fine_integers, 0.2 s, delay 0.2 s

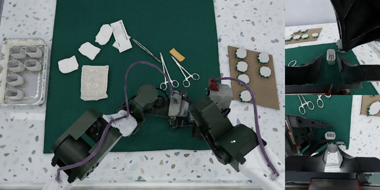R 249 -163 89, 46 -4 -89, -12 -99 -2, 34. L 290 -151 36, -16 -98 -6, -99 16 -1, 53. Camera 160 8 843, 24 2 -97, 0 -100 -2
24864,-16251,8898,30344,-1935,7358,3377,28973,-15066,3648,11249,-13380,10649,5335

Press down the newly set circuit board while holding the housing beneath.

25311,-16711,9069,29879,-2488,7834,2274,28696,-14107,2803,11392,-13343,10415,5382
